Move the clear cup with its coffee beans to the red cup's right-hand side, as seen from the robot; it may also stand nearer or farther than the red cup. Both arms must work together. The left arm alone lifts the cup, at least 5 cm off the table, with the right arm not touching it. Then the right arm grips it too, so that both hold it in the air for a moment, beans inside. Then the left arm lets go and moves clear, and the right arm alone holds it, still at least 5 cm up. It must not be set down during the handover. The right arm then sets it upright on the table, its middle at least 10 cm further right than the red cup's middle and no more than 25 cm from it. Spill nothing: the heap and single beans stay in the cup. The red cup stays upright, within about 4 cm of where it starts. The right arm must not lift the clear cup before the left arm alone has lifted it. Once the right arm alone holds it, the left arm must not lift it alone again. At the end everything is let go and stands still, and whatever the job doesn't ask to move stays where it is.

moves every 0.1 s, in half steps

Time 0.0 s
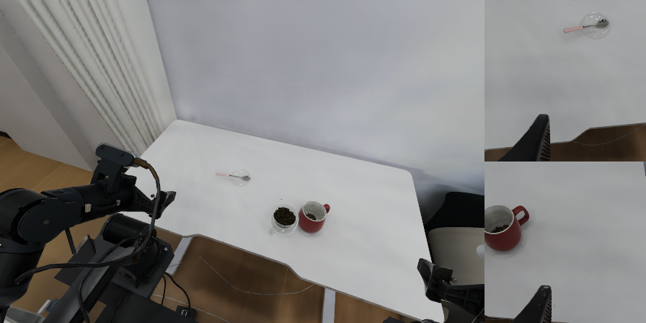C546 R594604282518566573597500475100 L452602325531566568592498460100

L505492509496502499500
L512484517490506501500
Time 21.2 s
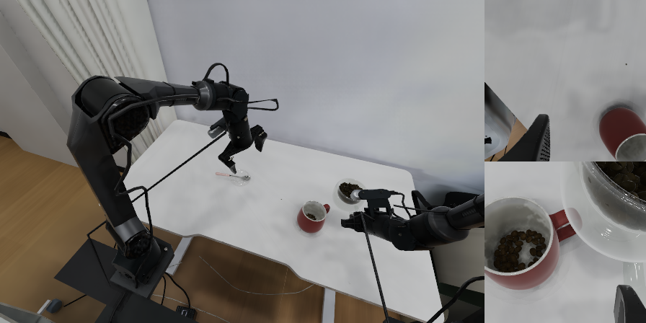C546 R586652335498579562600499503013 L505625369518598509572481567100

R562516512503526501490 L492506488
R557526516503522501490 L493504492
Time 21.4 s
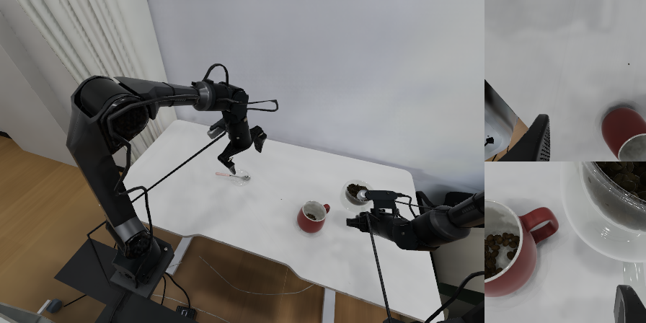C546 R592655335503579561600499496013 L505626368517598509572481567100

R561540517504524501490 L495502493
R571552520504528501490 L496502495
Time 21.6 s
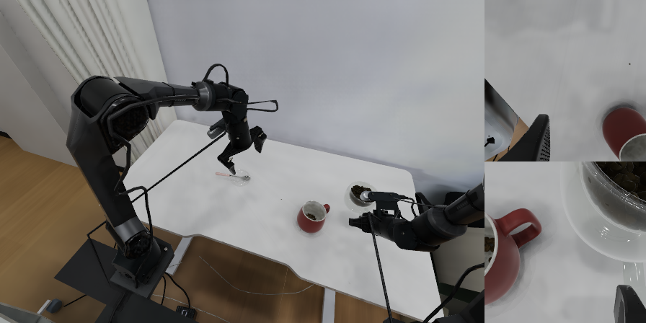C546 R597659337507579561599499490013 L504626368517598509572481567100

R552536516505522502490 L499502496
R543546513504516501490
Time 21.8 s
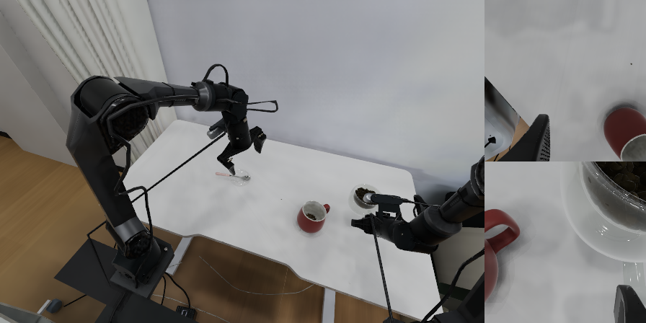C546 R600663337510579561599499485013 L504626368517598509572482567100

R534556511504514501490
R531560510503512501490
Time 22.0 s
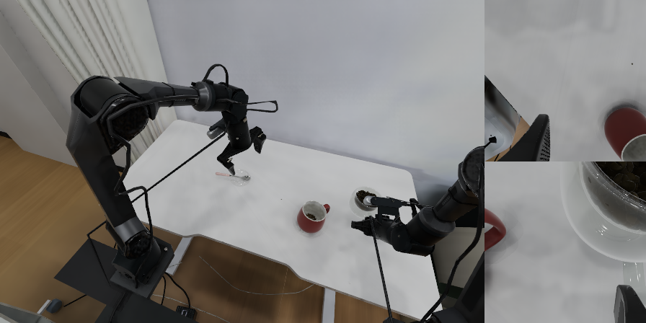C546 R602668338511579560599499483013 L504626368517598508572482567100

R524554508503510501490
R519546506504508501490
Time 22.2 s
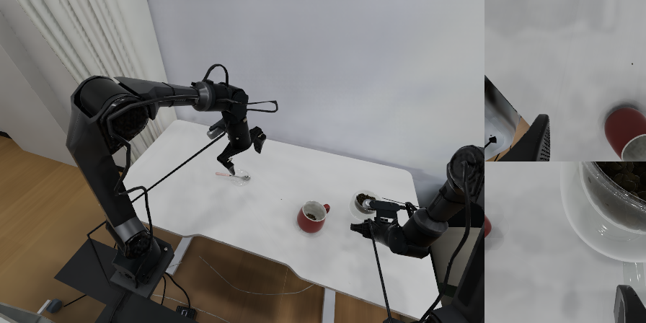C546 R604672338512579560598499482013 L504626368517598508572482567100

R513538506504506501490
R510528505504506501490
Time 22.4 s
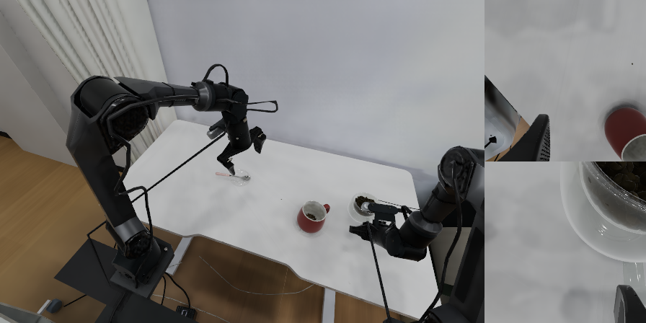C546 R604675338512579560598499481013 L504626368517598508572482567100

R510522505504506501490
R510520503503506501490
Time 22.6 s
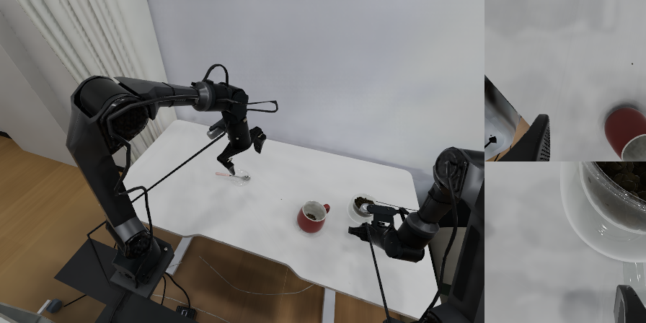C546 R604677338512579560598499481013 L504626368517598508572482567100

R510518503503506501490
R509516501503506501490
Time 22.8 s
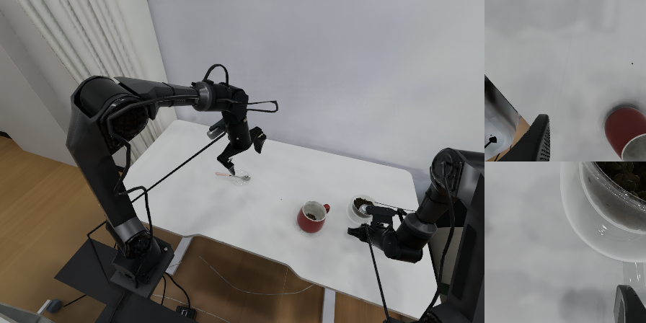C546 R604679338512579560598499481013 L504626368517598508572482567100

R509516501503506501490
R509516501503506501490
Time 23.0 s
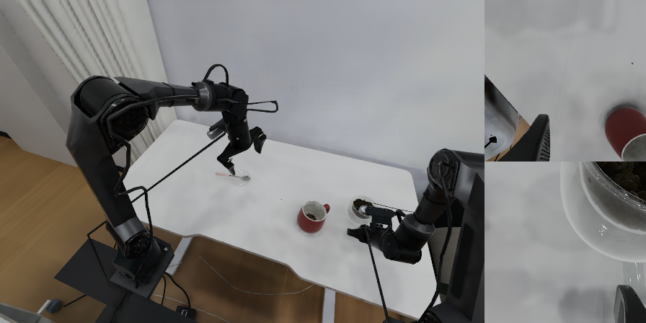C546 R604680338512579560598499481013 L504626368517598508572482567100

R509514501503506501490
R509508501503506501490
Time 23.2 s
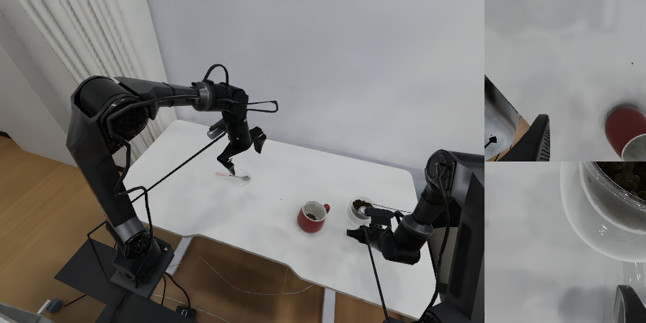C546 R604681338512579560598499481013 L504626368517598508572482567100

R507504502503506501490
R507502502503506501490
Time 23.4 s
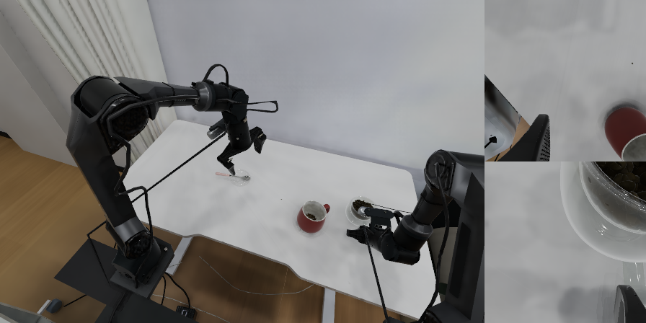C546 R604681338512579560598499481013 L504626368517598508572482567100

R509502501503506501490
R509502501503506501490
R509502501503506501490
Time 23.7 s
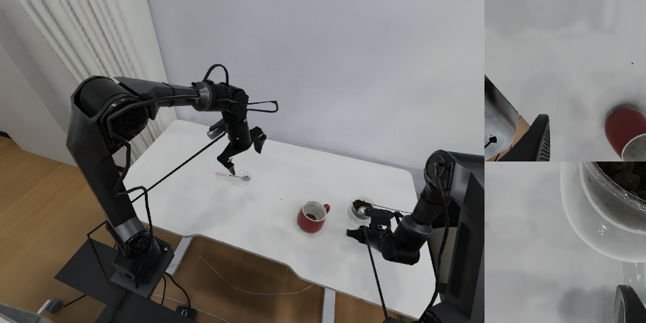C546 R604681338512579561598500481013 L504626368517598508572482567100

R507500502
R506500500
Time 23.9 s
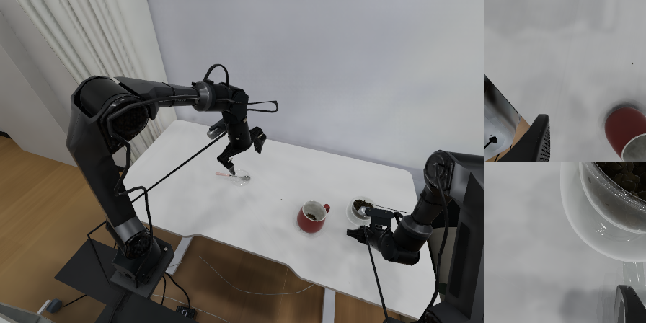C546 R604682339513578561598500480013 L504626368517598508572482567100

hold
hold
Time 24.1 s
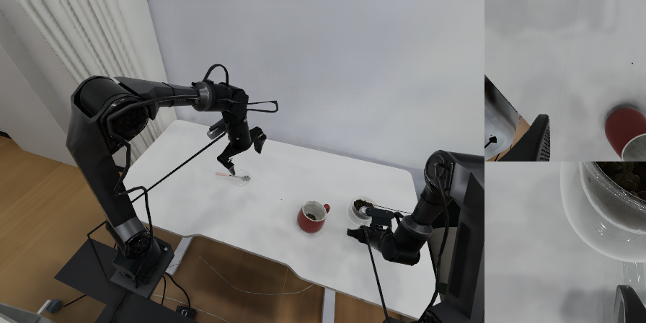C546 R605681339513578561598500479013 L504626368517598508572482567100

hold
hold
hold
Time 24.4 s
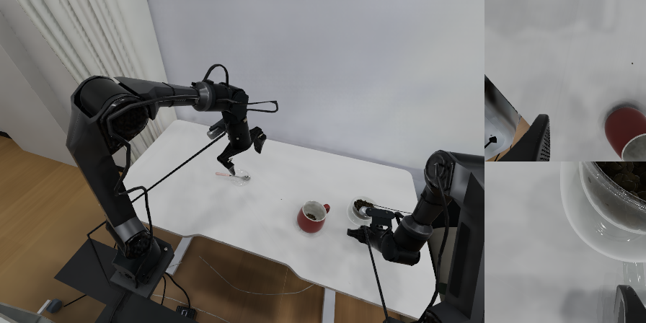C546 R605681339513578561598500479013 L504626368517598508572482567100

R500500500500500500532
R500500500500500500532
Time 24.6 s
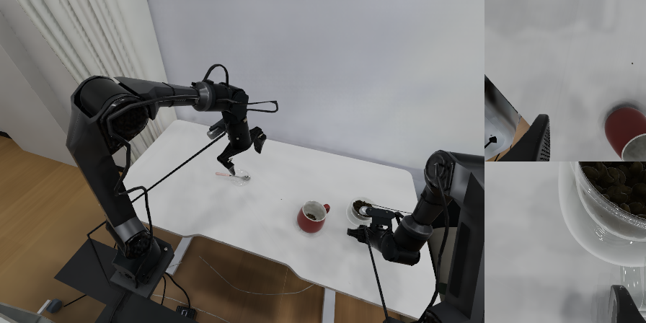C546 R605681339513577562598500479030 L504626368517598508572482567100

R499502498498500501524
R497506492496500501506
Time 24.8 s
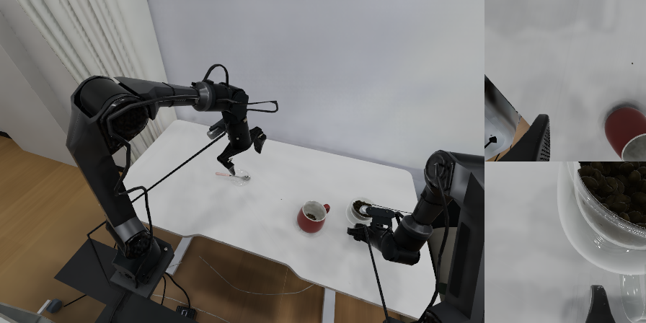C546 R605681340513577563598500479044 L504626368517598508572482567100

R497506492
R497506492
R497506492
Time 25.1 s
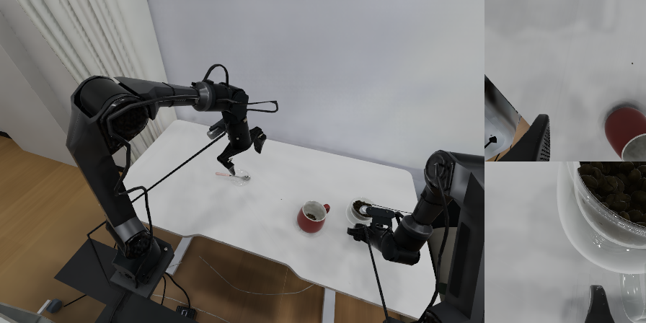C546 R605681340513577562598500479044 L504626368517598508572482567100

R497490484
R495472479
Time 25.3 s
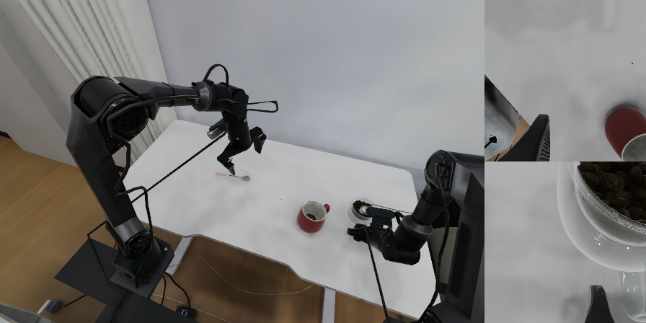C546 R605680339513577562598500479044 L504626368517598508572482567100

R495438472
R492414465
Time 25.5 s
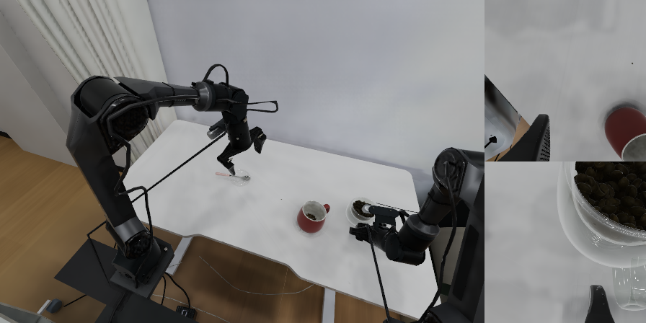C546 R605677338513577562598500479044 L504626368517598508572482567100

R492402465
R491402469
